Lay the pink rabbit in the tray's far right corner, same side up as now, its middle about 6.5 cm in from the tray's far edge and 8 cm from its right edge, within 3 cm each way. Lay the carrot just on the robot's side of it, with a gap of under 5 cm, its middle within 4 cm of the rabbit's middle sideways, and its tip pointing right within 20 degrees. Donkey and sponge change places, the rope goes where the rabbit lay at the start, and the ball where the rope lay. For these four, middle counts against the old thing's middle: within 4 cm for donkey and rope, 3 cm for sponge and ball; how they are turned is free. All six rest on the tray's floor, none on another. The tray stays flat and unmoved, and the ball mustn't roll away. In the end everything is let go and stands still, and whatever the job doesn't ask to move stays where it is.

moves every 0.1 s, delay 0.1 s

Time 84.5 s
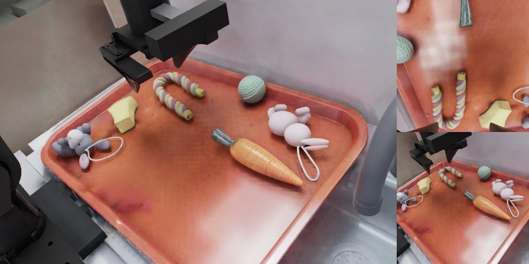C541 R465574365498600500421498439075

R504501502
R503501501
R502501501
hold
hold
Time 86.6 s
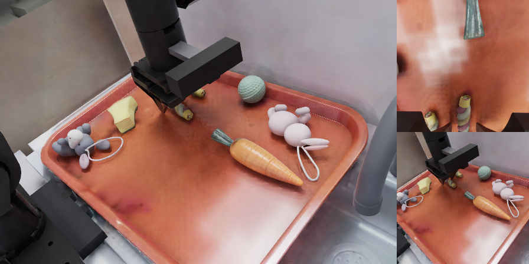C541 R468587364500600499420500439035

hold
hold
hold
hold
R499500500500500500471
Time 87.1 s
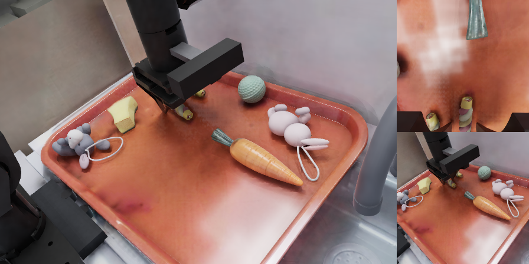C541 R468587364500600500420500439029

R499500500500500500471
R500500500500500500483
R500499500500500500495
R500499500500500500495
R500499500500500500495
R501483498
R502467495501499499490
R489461468500491501490
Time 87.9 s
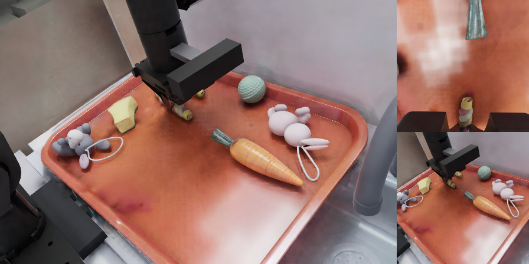C541 R467586363500600499421499439011

R477457444499482503490
R467465427500473504490
R457477420499466507490
R464491428501463505490
R474498439505462501490
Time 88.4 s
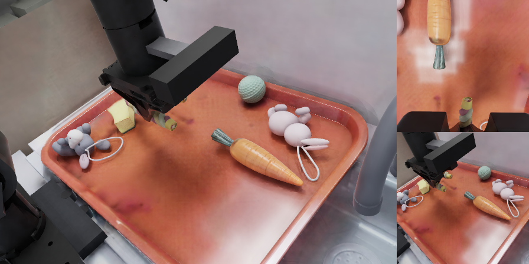C541 R462575338500600500436500423011

R487510453506467497490
R495518464506473494490
R500524482506481495490
R503526493507488496490
R504520497503493497490
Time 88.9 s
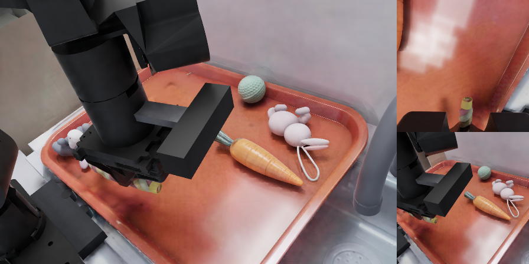C541 R456583322498600502457501410011

R503516494498497499490
R504508496
R505503498
R504501499
R502500500
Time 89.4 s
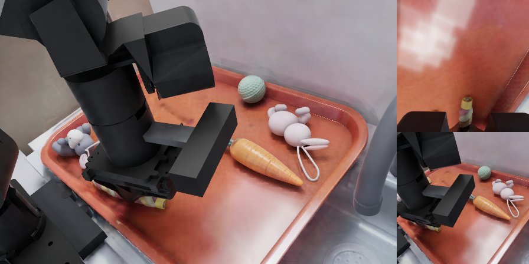C541 R456586320498600501459500409011

hold
hold
R501500500500500499519
R501500500501500500519
R501499500501500500518
hold
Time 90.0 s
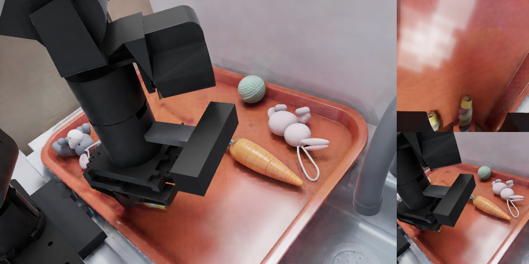C541 R457587320499600501460500408030

R503484503501498498500
R505470506501497497500
R510452511498490492500
R513440515496484488500
R524443522494476480500
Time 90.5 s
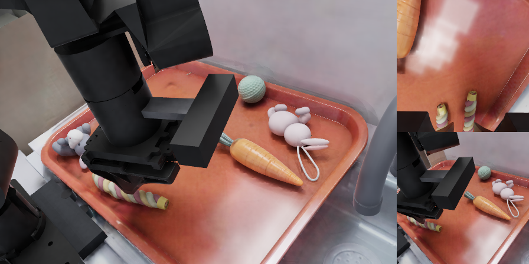C541 R462576324508600501469504405029

R533452524493472474500
R532470524493468472500
R532481523494466471500
R537482533502463468500
R540481543508459466500
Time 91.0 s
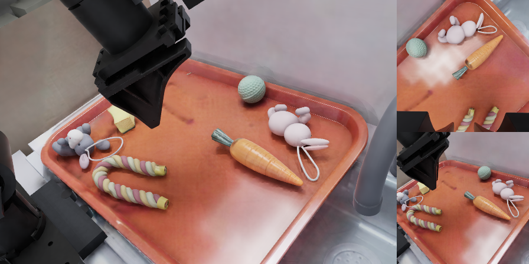C541 R472566334539592507512503401029

R542481544512459465500
R543479546515458463500
R541485546517459465500
R539490546517460468500
R532496543518465475500
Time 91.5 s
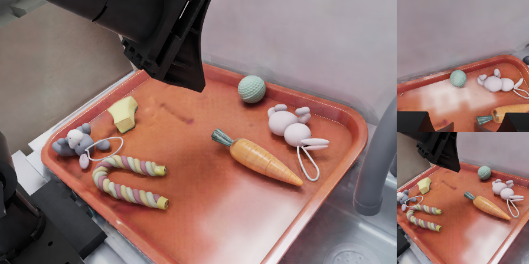C541 R486566347558570541556502417029

R524502541517469481500
R518509524509482488500
R516513507502495493500
R513505502500500495500
R509500501500501496500
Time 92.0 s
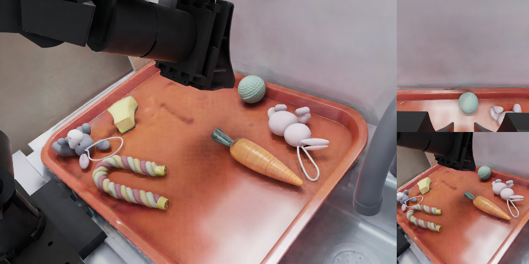C541 R492573353555560557571502430029

R506497501501500497500
R504499500
R502500499
hold
hold
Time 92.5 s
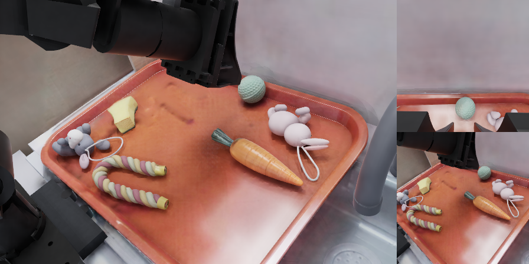C541 R494572353558558558571500429029

R499502500
hold
hold
hold
hold
R500500504500499500533
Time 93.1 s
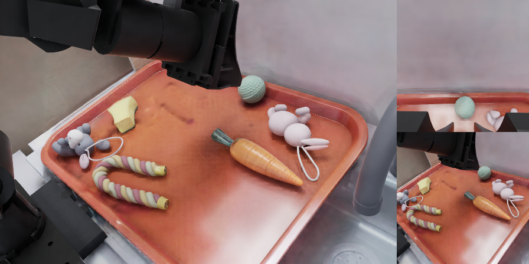C541 R494572353557558558571500429035

R500500507500498499533
R504502509501499498520
R507502510501499497500
R510506512502499497500
R512508513502500497500
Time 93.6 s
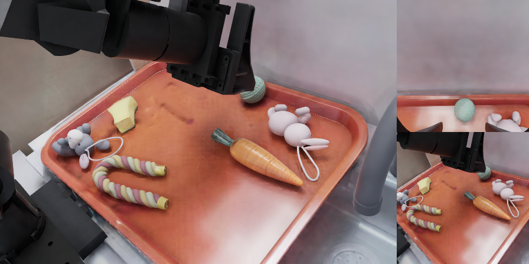C541 R495574354557558558571500430062

R514512515501500497500
R515514517501500497500
R514514517
R515511516502501498500
R514504511502502498500
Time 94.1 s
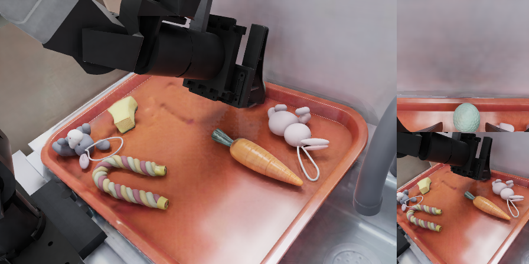C541 R498584358555560558572500431062

R514500506502503498500
R513495505502503498500
R511495504501503498500
R509495505
R508495504
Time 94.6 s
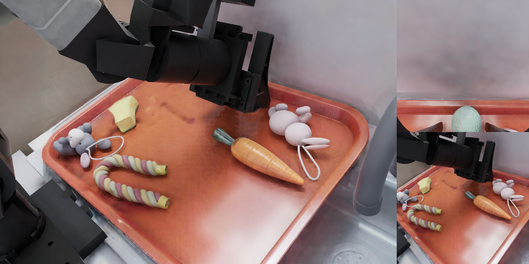C541 R499586359556559558572500431062

R508495504
R508495503
R507495503
R503496503
R500498502
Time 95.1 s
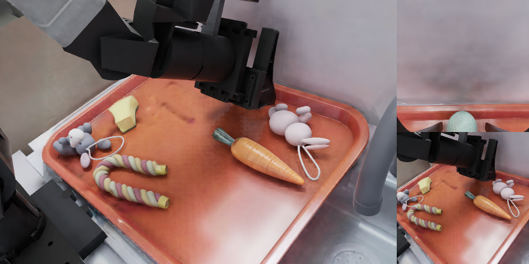C541 R502585359558558557570499429062

R498500502
R498500501
hold
hold
hold
R499500501500499501460
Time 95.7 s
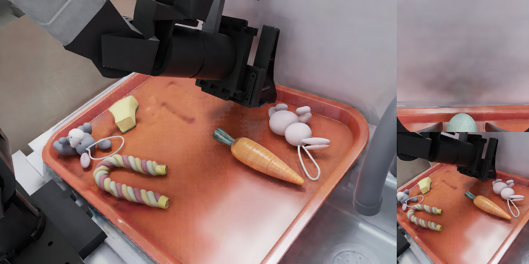C541 R502585359558558557570499429062

R498500500500499501460
R498500500500499501472
R498501500500499501492
R499500500500499501493
R499500500500500500493
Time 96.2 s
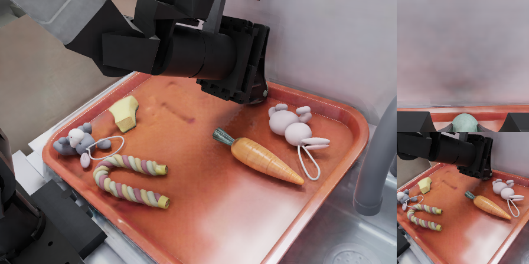C541 R502585359558559556570499429027

R493491501500500501490
R486481502499500502490
R463480502497509503490
R444484501495519504490
R437496499494528503490
